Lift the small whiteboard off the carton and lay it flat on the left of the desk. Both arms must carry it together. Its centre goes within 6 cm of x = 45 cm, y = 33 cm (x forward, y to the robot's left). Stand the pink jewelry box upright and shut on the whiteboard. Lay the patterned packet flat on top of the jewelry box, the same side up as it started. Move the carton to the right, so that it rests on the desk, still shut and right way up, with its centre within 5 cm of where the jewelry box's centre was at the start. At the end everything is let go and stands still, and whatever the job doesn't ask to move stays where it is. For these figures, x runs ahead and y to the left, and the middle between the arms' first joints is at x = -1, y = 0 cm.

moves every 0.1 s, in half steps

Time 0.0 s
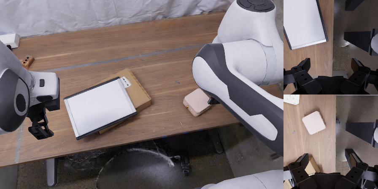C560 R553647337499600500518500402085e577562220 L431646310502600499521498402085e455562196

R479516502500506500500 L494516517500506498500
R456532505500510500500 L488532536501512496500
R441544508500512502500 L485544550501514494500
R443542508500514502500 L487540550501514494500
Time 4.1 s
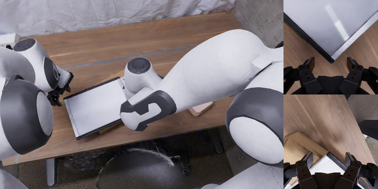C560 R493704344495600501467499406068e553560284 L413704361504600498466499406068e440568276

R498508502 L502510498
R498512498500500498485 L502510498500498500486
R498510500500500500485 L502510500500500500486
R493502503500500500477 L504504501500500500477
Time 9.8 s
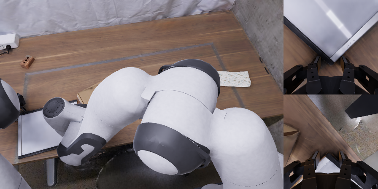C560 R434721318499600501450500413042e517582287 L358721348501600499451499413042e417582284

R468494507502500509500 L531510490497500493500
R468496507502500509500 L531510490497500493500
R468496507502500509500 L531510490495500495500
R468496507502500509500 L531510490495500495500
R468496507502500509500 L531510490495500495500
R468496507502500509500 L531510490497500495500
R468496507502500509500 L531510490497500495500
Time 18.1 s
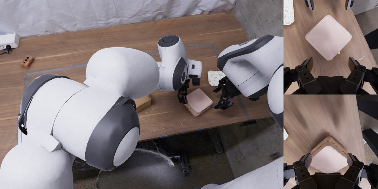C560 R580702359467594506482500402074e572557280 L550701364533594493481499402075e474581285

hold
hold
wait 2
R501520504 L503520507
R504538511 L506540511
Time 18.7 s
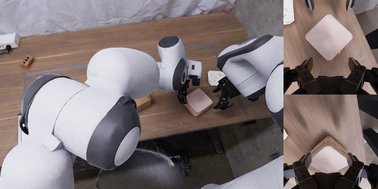C560 R580704359467594506482500402074e571558282 L551704364533594493482499402075e474582286

R506554511 L506554509
R502552509 L503550505
R502546502 L500544502
R504548501 L500546502
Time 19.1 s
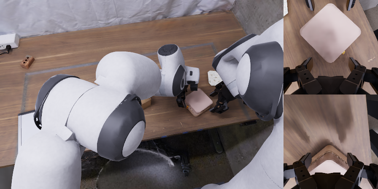C560 R581714360467594505482499402074e566563294 L551714365533594493482499402075e476588290

R503536505 L502538502
R501526504 L503522503
R499508504500500500479 L504504501500500500479
R500506502500500500479 L504502501500500500479
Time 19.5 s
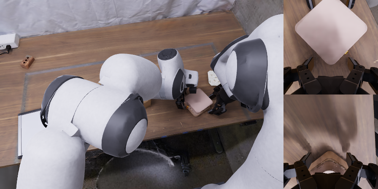C560 R580719360467594505482499402066e564566299 L551719365533594493482499402067e477591292

R497502503500500500466 L506504499500500500466
R493500503500500500475 L508500500500500500474
R489500504500502500485 L515498499500500500483
R485500505500502500494 L517496497500500500491
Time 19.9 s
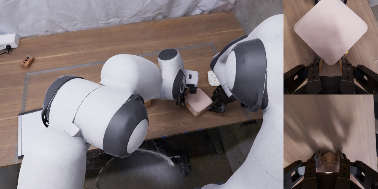C560 R581719360468595506482500402037e564566299 L551719366532595494482500402037e477591292

R474496505 L526494493
R471492504 L530490492
R471450504 L528448492
R469408504 L529406490
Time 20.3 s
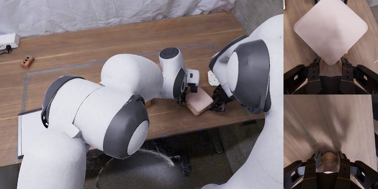C560 R581715361470595506481500402037e564565297 L551714366531595495482500402037e477590291

R467420503500498508500 L527420489
R468470497498498508500 L528470483
R472510498495498503500 L530514484
R470502506 L528506492
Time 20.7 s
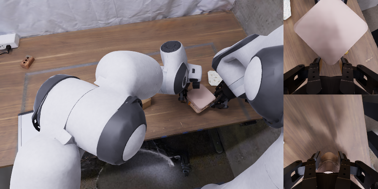C560 R581709360470595505482500402037e567561289 L551709366531595494483499402037e476586288

R468488507501500506500 L528486496
R469490504500500508500 L529488490
R469494502499500506500 L529494488
R469494504499498506500 L529492490
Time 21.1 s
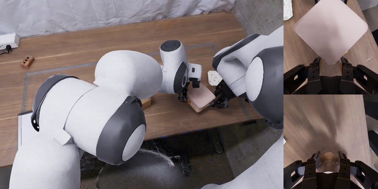C560 R581709361469595506481500402037e568560288 L551708366531595494482500402037e476585288

R471494504499498506500 L529492490
R471494504499498506500 L529492490
R443484498499498506500 L503484484
R415474494499498506500 L476474480
R396468490499498506500 L456468476
R400468489 L460470475
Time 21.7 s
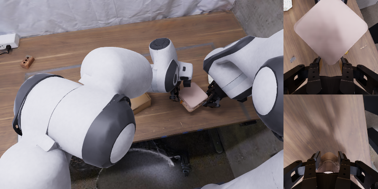C560 R570705359468595506482500402037e568558283 L540705365531595494483499401037e471579285

R411474487 L469476473
R408474489 L467476474
R404474490 L462476476499500496500
R404474490499498504500 L464478476
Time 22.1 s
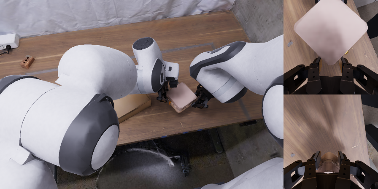C560 R556702357468595506482500402037e568556277 L526701362531595494483500401037e465573281

R406476488 L467480474
R406478488 L467480474
R406478490499496504500 L465482474
R404480490 L465484474499500496500
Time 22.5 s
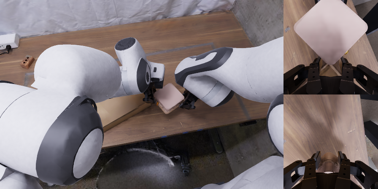C560 R542700354468595505484500401037e567556273 L512699359531595495484500401037e459569276

R404482490 L465486474
R404482488 L466488476
R404484490 L466488476
R404484490 L464490476497500495500
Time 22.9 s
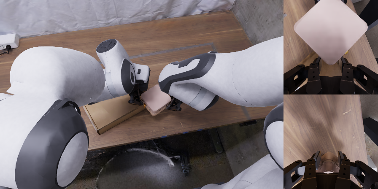C560 R528698352468595505484499401037e564556272 L498698356531595495485500401037e455565271

R404486490 L464492476
R404488492501498504500 L464494478
R404488492 L464496478
R404488492 L464494478
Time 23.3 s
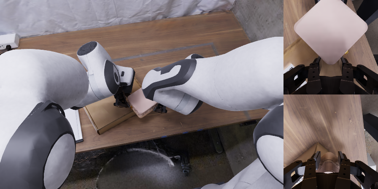C560 R514698349468595505485500401037e560556273 L484698354531595495486500401037e451563268

R404488492 L464494478
R403488494499498504500 L463496480499500496500
R404488492 L466496478
R404488492 L464496478
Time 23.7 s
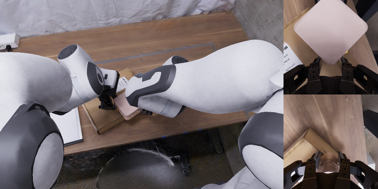C560 R500698347468595504486499401037e555557274 L470698351531595496487500401037e448561265

R404486492 L464494478
R404488492502498502500 L463496480
R404488492 L463496480
R404488492 L464496478497500495500
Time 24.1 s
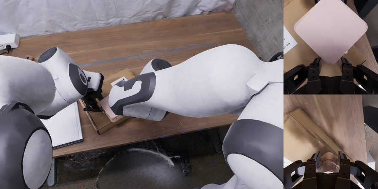C560 R486698344468595504486499401037e549559275 L456698348532595496487500401037e445560263

R404486492 L464496478
R404486492 L465496480
R404488492501498504500 L465498480
R404488492 L465498480
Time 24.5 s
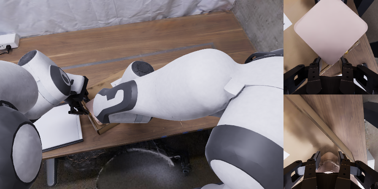C560 R472698342468595503487499401037e543561276 L442698346532595497489501401037e442560261

R402486491 L463496480
R402486491 L463496480
R404486492 L465496480497502495500
R406486492 L467498483
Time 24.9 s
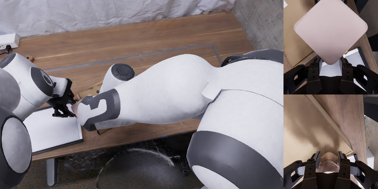C560 R457698339468595503488499401037e537564277 L427697343531595497489501401037e438560261

R405486494502498502500 L467500483497502495500
R403486494 L465500482497502495500
R403488494 L465500482497502495500
R404486492 L465500482495502493500
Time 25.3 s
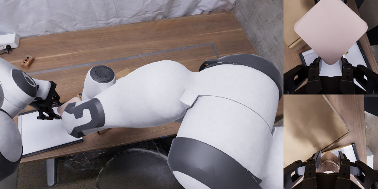C560 R443699337468595503489499401037e530568277 L413697340531595498490501401037e435561261

R404488492 L465504482495502493500
R403490494 L465506482495502493500
R405498494501498504500 L466512485497502495500
R407502495 L468516485497502493500
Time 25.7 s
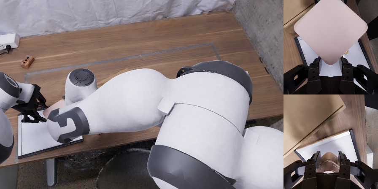C560 R429700334468595502490498401037e522573277 L399699337531595498491501400037e430563263

R409508495 L470524486497502493500
R409512493 L471530484495502493500
R413520496503500505500 L474536486497502493500
R421520497503500505500 L482536488497502493500
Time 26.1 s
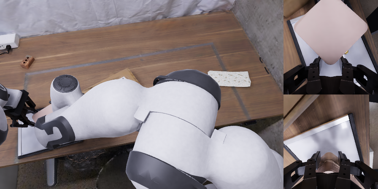C560 R417706332469595501490498400037e514580278 L386705335530595498491500400037e425567268

R440508502503500507500 L502524492497502493500
R451506502503500507500 L512522492497502493500
R456506503503500507500 L517524496497502493500
R453512502503500507500 L514530493497502493500
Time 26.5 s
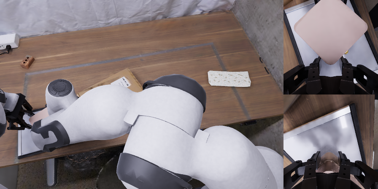C560 R412712331469595501491498400037e510585279 L382710334530595497491500400037e422570271

R454508503503500507500 L516526493498502491500
R460496504503500507500 L521514496498502491500
R466494505503500507500 L528512496498502491500
R471496504503500505500 L533514497497502493500
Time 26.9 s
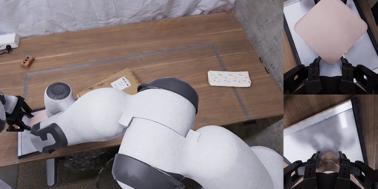C560 R410715331469595501491498400037e508588280 L380713334531595497491500400037e420572273

R472498504503500507500 L533516497497502493500
R472496504503500507500 L533514497499502494500
R471494504503500507500 L533512497499502494500
R471492504503500507500 L533510497497502493500
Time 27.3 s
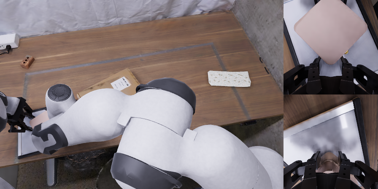C560 R410717331469595501491498400037e507590280 L380716334530595498491500400037e419573274

R471492504503500507500 L531510496497502493500
R471490504503500507500 L533508497498502491500
R471490504503502507500 L533504497498502491500
R471490504503502507500 L533504497497502493500
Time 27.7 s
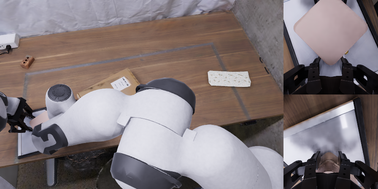C560 R410717331469595501491499400037e507590281 L380716334530595497491500400037e419573275

R471490504503502507500 L533502497497502493500
R472490504503500507500 L533504497497502493500
R472490504503500507500 L534504495497502493500
R472490504503500507500 L534504495497502493500
R472490504503500507500 L534502495497502493500
R483492503503500507500 L523500497497502493500
R494494501503500507500 L513498499497502493500
R498494500503502505517 L509496498497502493517
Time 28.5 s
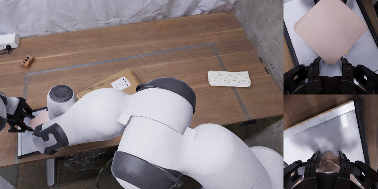C560 R410717331467594502491499400039e507589281 L380716334532595497491500400038e418573275

R502494500502500502517 L504498499497500493517
R504490501500500502534 L500494500498500498534
R508486502500500500525 L493490503500500500526
R506448501500500500517 L498452500500502500518
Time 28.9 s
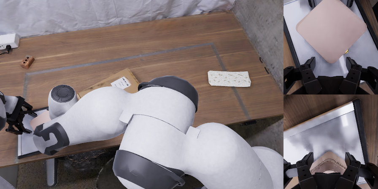C560 R410715331466594502491499400070e509587281 L380714334533594496490500400068e419573274

R502416498500500500508 L500416498500500498510
R513404505 L511402498
R530420511500496498500 L521418498
R551464519501494496500 L538464504
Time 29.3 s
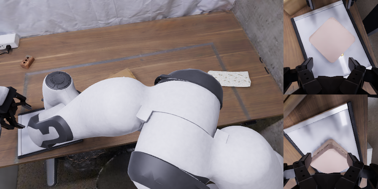C560 R414699332466594502493499400074e516578278 L382697335534594497491500400074e424566266

R563486522501492496500 L549486510
R570500525501490496500 L555498510
R571498523500490498500 L555498512500498502500
R563494520500490498500 L549494510
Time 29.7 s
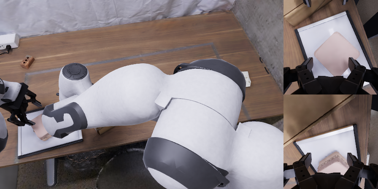C560 R427698337469595500500500400074e523573280 L393696337533594496491499400074e428564264

R565496520500490498500 L549494510500500502494
R565498522500490498500 L551496511500500500494
R565498522498490498500 L551496511500498500495
R565496520498490498500 L551496511
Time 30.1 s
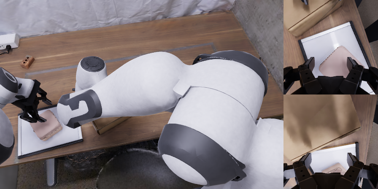C560 R441699342471596497507499400074e529570282 L403696340533594496492499400068e431562263

R565494520500490498500 L551494511
R565496520500492498500 L553494511
R567498520500492498500 L553494511502500502495
R565496522500490498500 L551496511502498502495
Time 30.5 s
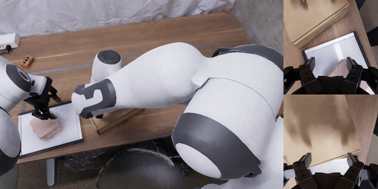C560 R454699346473596496514499401074e535567283 L414695343532595497492499400065e435561262

R563496522500490498500 L551496511
R563496522500490498500 L549496510
R563496522501490496500 L547496512
R567498520501490496500 L551494511
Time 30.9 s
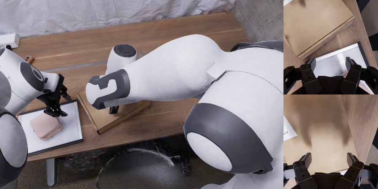C560 R467699351475597494521499402074e540565284 L424694345532595497493500400063e437560261

R567496522501490496500 L553494511
R567496522500490498500 L551496511500498502495
R567498522501490496500 L549496510500498502495
R567498522501490496500 L551496511500500500495
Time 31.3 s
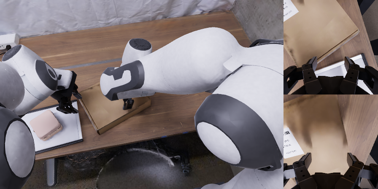C560 R481699355478597492528499404074e544563285 L435693348531595497493499400058e440560261

R567498522503490497500 L551494511
R567496522500492498500 L550494513
R567496520500492498500 L550494513500498502500
R565496522501490496500 L550494513
